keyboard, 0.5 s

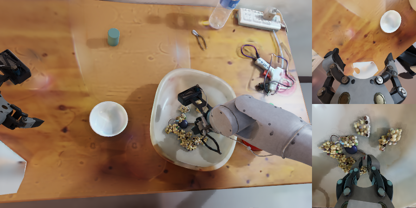R 298 861 256, -8 99 14, 86 0 52, 12. L -196 687 241, 37 82 44, 76 0 -65, 121. Camera 874, 17 92 35, 98 -18 0

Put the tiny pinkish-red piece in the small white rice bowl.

R> f3 s1 x12
